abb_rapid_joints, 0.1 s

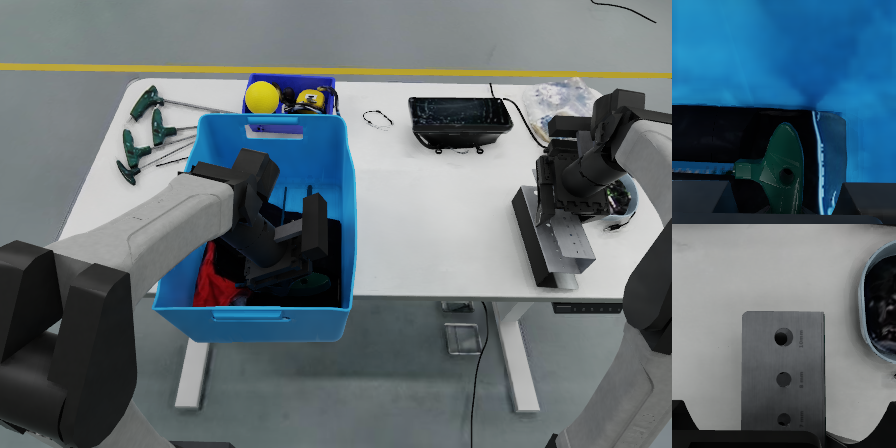R joints -14 118 100 -54 -4 -12, 419 -353 75, 33 -1 -95, -3 -100 0, 52. L joints -16 98 69 -53 28 70, 295 122 56, -1 -49 -87, -100 -4 3, 23. Camera -26 38 685, 58 -1 -82, 2 -100 2
T_ROB_R: MoveAbsJ [-14.3,117.6,99.7,-53.5,-4.2,-12.1], vmax, fine, tool0;
T_ROB_R: g_MoveTo 52.2;
T_ROB_L: MoveAbsJ [-15.7,98.1,69.0,-53.0,28.2,69.5], vmax, fine, tool0;
T_ROB_L: g_MoveTo 23.0;

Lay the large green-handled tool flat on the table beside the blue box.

T_ROB_R: MoveAbsJ [-13.8,117.8,97.5,-47.7,-5.9,-14.3], vmax, fine, tool0;
T_ROB_R: g_MoveTo 11.4;
T_ROB_L: MoveAbsJ [-16.2,97.5,75.4,-59.3,29.2,69.9], vmax, fine, tool0;
T_ROB_L: g_MoveTo 0.0;
